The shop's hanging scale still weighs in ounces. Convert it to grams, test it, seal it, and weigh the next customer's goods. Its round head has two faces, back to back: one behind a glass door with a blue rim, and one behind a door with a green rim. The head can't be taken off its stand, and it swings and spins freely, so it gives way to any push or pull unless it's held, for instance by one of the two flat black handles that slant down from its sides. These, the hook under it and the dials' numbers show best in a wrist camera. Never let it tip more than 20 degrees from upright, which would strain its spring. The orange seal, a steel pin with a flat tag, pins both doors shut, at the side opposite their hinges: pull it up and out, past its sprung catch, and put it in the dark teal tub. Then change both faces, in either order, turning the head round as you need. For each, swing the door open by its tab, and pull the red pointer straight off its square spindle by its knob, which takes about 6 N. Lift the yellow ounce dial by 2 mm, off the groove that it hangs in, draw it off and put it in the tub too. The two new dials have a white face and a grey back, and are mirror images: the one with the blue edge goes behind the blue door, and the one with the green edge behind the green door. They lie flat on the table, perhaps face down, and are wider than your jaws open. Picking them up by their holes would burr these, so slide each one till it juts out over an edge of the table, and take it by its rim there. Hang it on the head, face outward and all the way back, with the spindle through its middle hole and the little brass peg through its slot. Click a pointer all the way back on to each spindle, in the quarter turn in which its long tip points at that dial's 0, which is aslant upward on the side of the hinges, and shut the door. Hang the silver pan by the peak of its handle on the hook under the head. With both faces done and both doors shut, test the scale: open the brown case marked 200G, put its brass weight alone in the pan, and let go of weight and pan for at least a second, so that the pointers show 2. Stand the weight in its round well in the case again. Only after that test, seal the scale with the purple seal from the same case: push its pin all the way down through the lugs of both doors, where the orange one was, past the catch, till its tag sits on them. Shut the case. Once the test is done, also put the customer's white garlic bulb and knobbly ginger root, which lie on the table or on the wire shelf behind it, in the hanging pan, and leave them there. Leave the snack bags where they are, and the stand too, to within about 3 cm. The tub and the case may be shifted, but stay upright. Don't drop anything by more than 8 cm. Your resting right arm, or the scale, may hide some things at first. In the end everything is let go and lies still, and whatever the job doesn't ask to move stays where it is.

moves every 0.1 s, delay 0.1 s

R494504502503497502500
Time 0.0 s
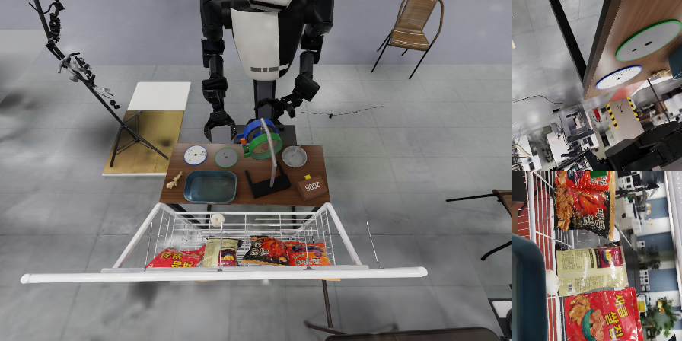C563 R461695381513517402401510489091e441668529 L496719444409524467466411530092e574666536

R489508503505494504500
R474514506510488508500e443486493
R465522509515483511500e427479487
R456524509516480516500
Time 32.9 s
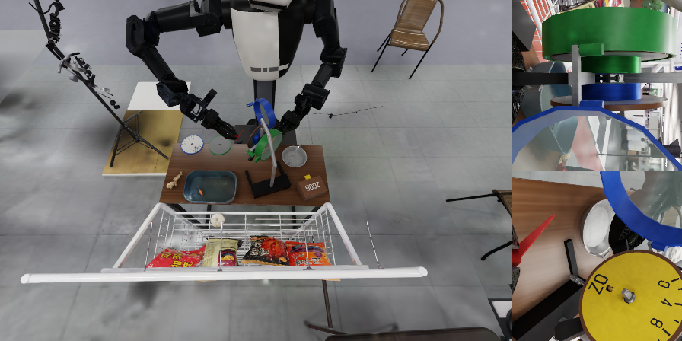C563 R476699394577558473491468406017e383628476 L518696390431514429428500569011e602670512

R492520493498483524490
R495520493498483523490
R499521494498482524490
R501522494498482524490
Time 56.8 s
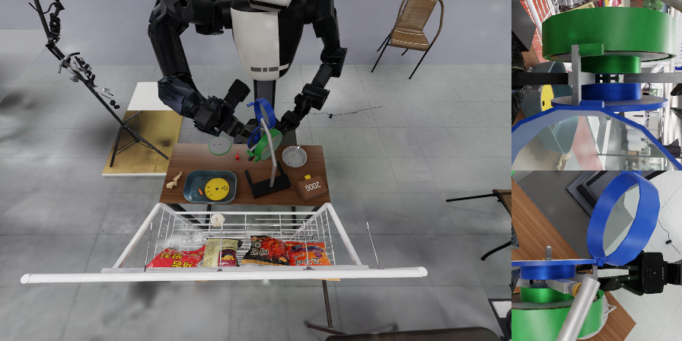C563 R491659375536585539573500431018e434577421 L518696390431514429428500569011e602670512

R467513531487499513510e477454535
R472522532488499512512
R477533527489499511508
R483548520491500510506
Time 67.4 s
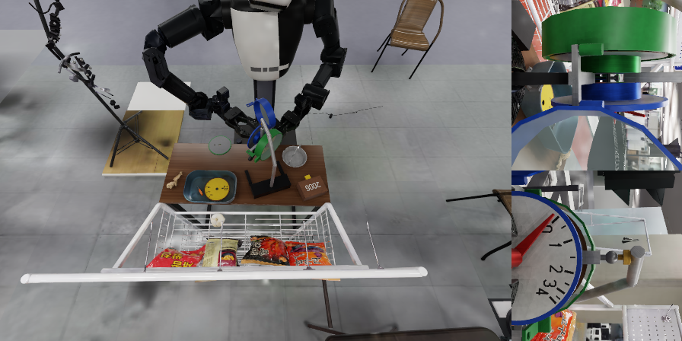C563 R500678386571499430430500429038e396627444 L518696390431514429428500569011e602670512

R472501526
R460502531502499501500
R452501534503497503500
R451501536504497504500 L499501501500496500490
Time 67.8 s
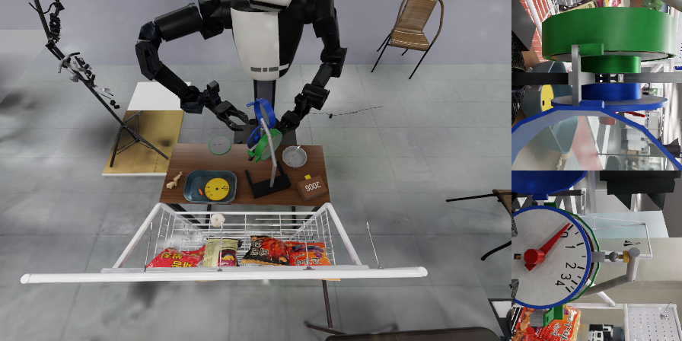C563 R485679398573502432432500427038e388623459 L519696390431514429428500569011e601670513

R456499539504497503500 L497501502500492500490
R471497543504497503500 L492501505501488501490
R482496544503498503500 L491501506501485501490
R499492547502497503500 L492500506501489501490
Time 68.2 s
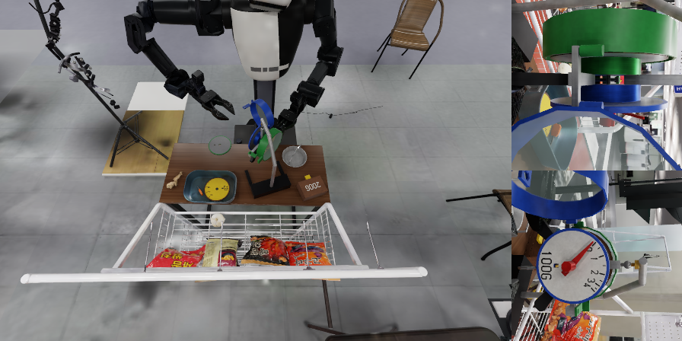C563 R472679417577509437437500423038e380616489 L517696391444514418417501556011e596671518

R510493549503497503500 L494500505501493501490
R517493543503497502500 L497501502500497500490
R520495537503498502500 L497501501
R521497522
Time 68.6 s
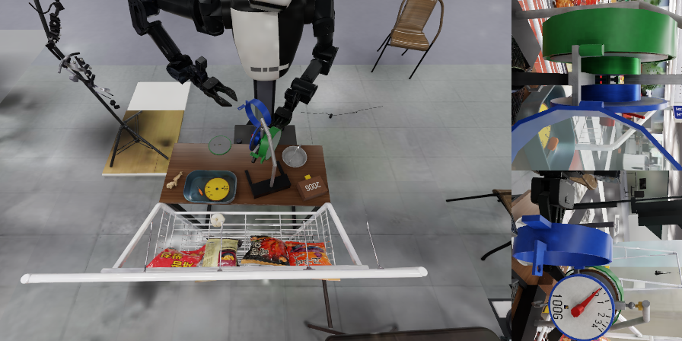C563 R478677435579516441440500420038e382612508 L516696392449514415414500551011e592671521

R521498510501499500500 Le506500496
R519499501 Le506500496
R514499496e499508494
R508499497e500506499
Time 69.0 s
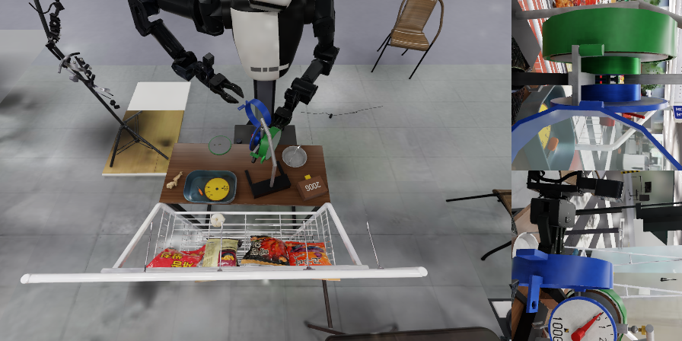C563 R484678436580517442441501419038e383612508 L516696392449514415414500551011e593671520

R503498499
hold
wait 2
R507500496501500500500
R513501492
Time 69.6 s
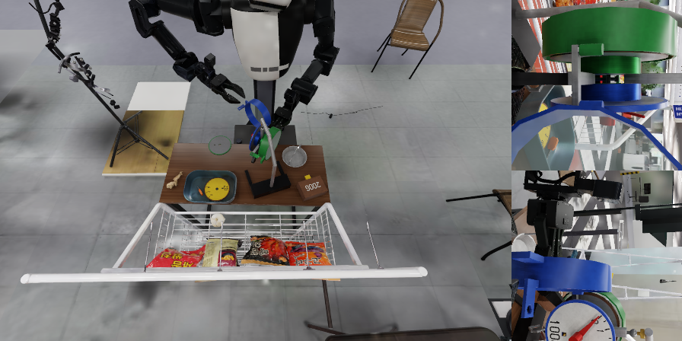C563 R486678435579517442441501419038e382614507 L516696392449514415414500551011e593671520

R515499492500501500486
R513499493500501500486
R506499493500498500489 L502500499501504500490
R499496488500497500495 L501500501501509501490
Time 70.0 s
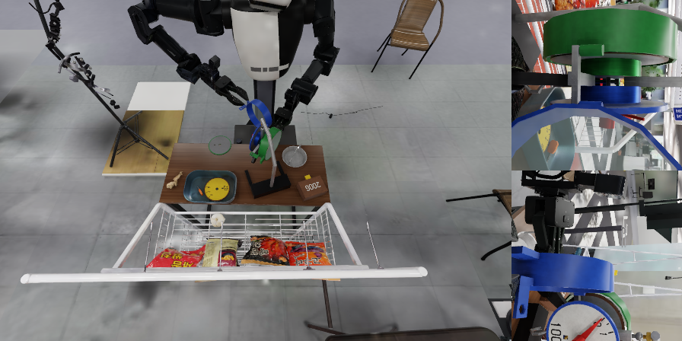C563 R490679434580519443441502419026e381616500 L517696391449514415415501552012e596671518

R491497472499495500500 L504500498500518500490
R486497459498494499500 L506500495500525500490
R484497445497493500500 L508500492500528500490
R485496440497493500500 L506500492501529501490
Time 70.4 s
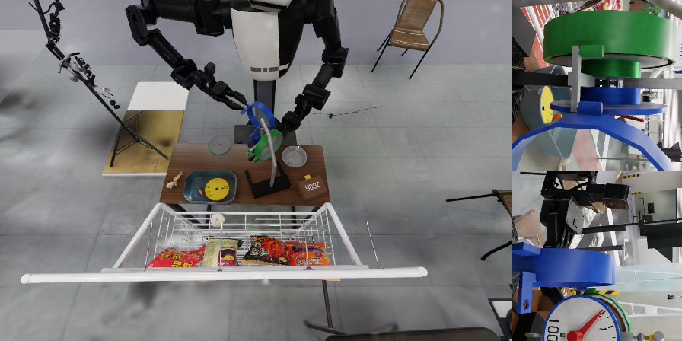C563 R487680423586518453451505413027e380616491 L521696387426514434434501575012e605670506

R491496438496494501500 L503501493501528500490
R496496440496493501500 L500502494500527500490
R501496446497492500507 L497503496501525500490
R500498451498493500500 L502503488501520500489
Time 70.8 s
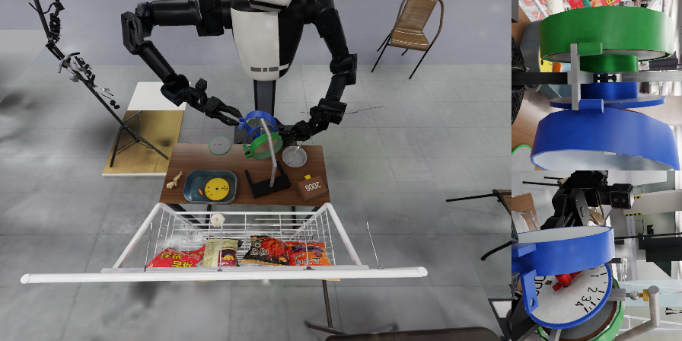C563 R485679400591517461460503408026e382615470 L522696385406513468468500595012e610669486

R501499463498495500500 L504501488500515499489
R501499472498497500500e512496469 L503501490500510499489
R501499482499498500500 L502501493500506500490
R500500487499498501500 L501502495501504500490
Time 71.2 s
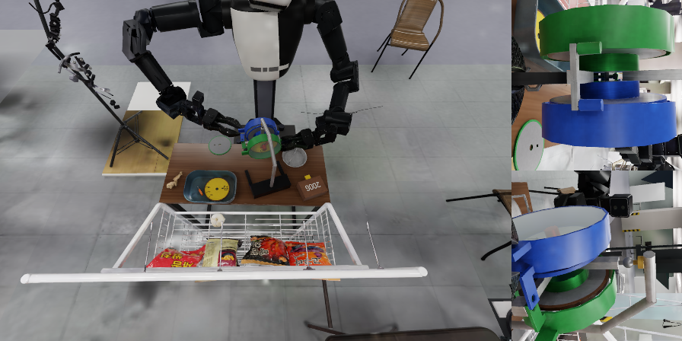C563 R485679388593517467466502406025e386614455 L523696381402514485485501599011e608668473

R500500493 L500502498
R500500496499500500514
R499499498
R499500498500500500496
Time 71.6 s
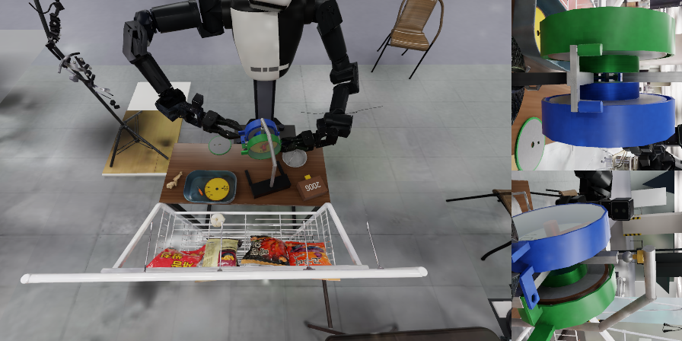C563 R486679387593517468467502406034e387613453 L523696381402514487487501599011e607668471

R499499497500501500491
R500500499500500501491
hold
hold
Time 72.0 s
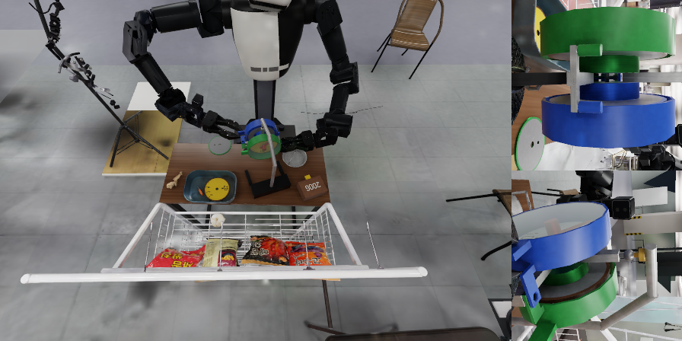C563 R485679386593517468467502406027e387613453 L523696381402514487487500599011e607668471

hold
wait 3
L501501500500500500519
L501501500500500500519
L501500499500500500516
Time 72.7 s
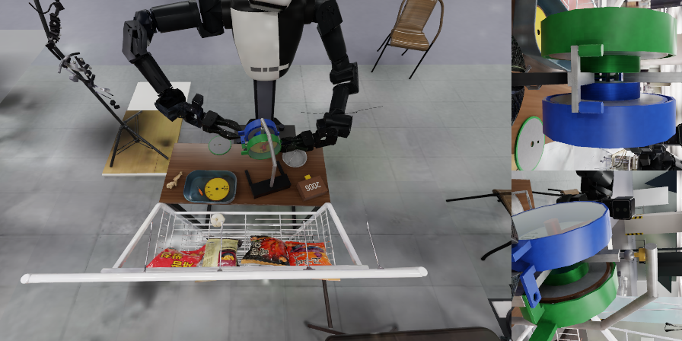C563 R485679386593517468467501406026e387613453 L523696381402514487487499599022e607668471

L500498499499500500507
L500498499
L500497499
L500497499
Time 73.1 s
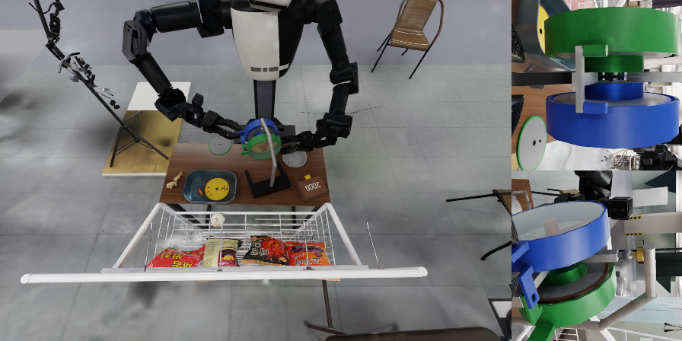C563 R485679386593517468467501406025e387613453 L523697381402514487487499599029e607668470

L500497499
R499500502500501500500 L506496500499503500500
R499500505 L512495501499507500500
R499501507500502500500 L520495499499510500509
R499501506 L524495500499512500509
R500501504 L519496502499506501509
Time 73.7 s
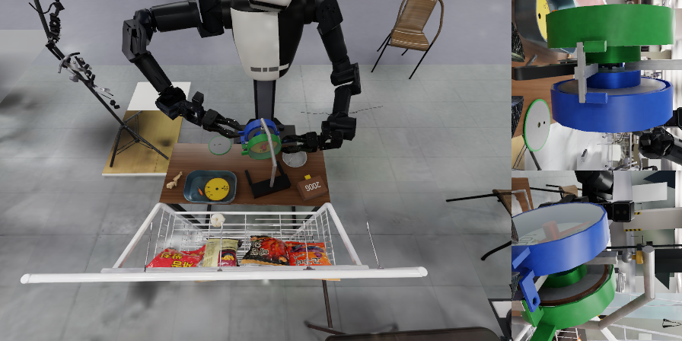C563 R485679388592517465465501406025e386613455 L530695383401514503503500600035e608666467

L513497505499499501505
R502500505499501501500 L509499514500491500500
R503500510499502501500 L505498518499484500500
R508500518501505500500 L501500528499479501500
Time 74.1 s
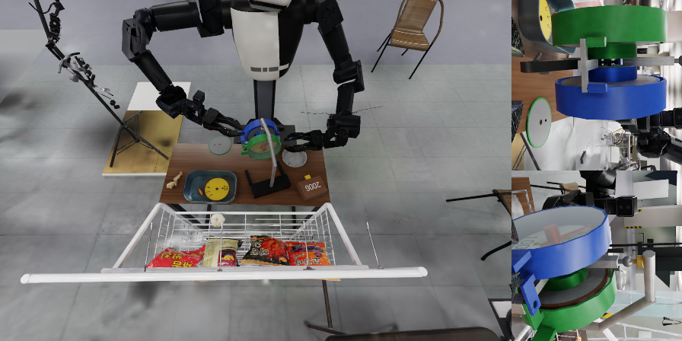C563 R486678390592517464463500407025e385614458 L534695386401514490490501599039e612665476

R513501524501507500500 L498500531499476502500
R520499529501507499500 L494500533499475502505
R523499527501508499500 L490498530499474501505
R527499525501508499500 L486498528499474502505
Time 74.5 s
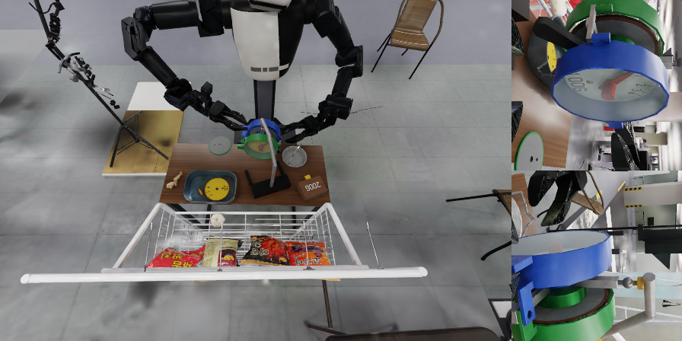C563 R492678399586517452452500412025e384615461 L532696396413512452452502588042e615663504

R529499522501507499500 L483497525499474503500e472498562
R532500518501507500500 L479498521499474503500e460502557
R532500514501507500500 L477497517499473502500
R528499511501504499500 L472496515499473503500
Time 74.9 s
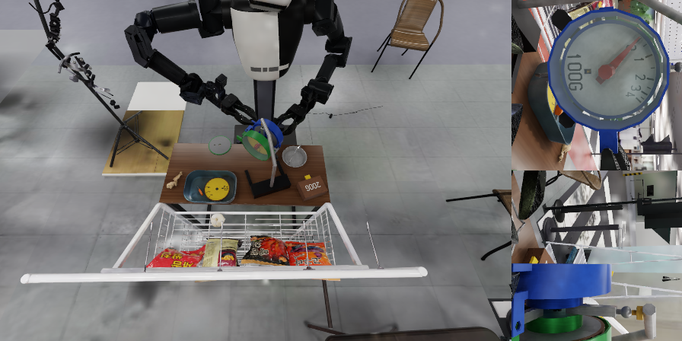C563 R503678404579517441440500420025e387618455 L525696403439509421421504561045e601663526

R522500508501503499500 L468496513500474504500
R517500504500503500500 L465497510500475503500
R517500503500503500500 L465499509499475503500
R514500501 L469499507499479503500e458509496
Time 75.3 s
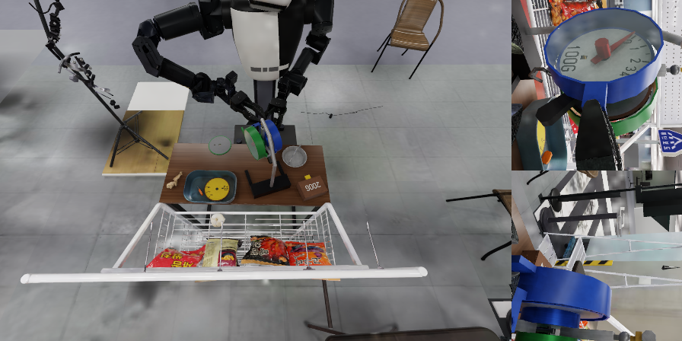C563 R511678405575517437436500423025e392621447 L513694407474506403403502526045e579665536

R513500502500502500500 L472501506500483502500e473511487
R507500501 L479499503499490501500
R504500503 L485499502499494502500
L496500500500497500500e501506492
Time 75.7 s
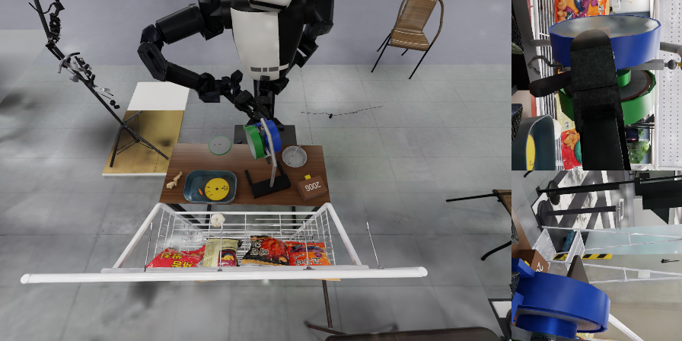C563 R514678406574517435434501425025e395623443 L506695409493505400400500507045e567667534

L498499500e507505493
L500497499
L500498499
L501499499
